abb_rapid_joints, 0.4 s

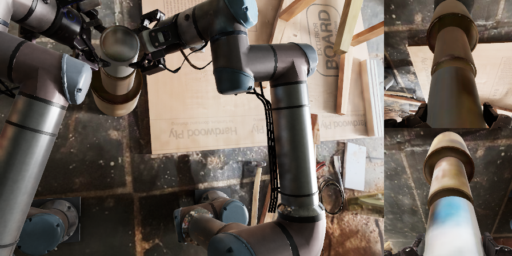R joints 97 -89 80 -87 -51 -80, 477 59 455, 0 64 -77, -100 1 0, 80. L joints 71 -94 87 -98 -127 67, 478 119 455, 0 -64 -77, 100 1 0, 80. Camera 185 97 1118, 14 -27 -95, -3 -96 27
T_ROB_R: MoveAbsJ [97.2,-88.7,80.0,-87.3,-51.1,-79.8], vmax, fine, tool0;
T_ROB_R: g_MoveTo 80.5;
T_ROB_L: MoveAbsJ [71.4,-93.6,87.3,-98.3,-126.7,66.7], vmax, fine, tool0;
T_ROB_L: g_MoveTo 80.0;

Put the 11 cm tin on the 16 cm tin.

T_ROB_R: MoveAbsJ [97.5,-88.4,81.0,-88.8,-51.2,-79.4], vmax, fine, tool0;
T_ROB_R: g_MoveTo 41.0;
T_ROB_L: MoveAbsJ [71.8,-93.5,88.2,-99.3,-127.0,67.2], vmax, fine, tool0;
T_ROB_L: g_MoveTo 40.3;
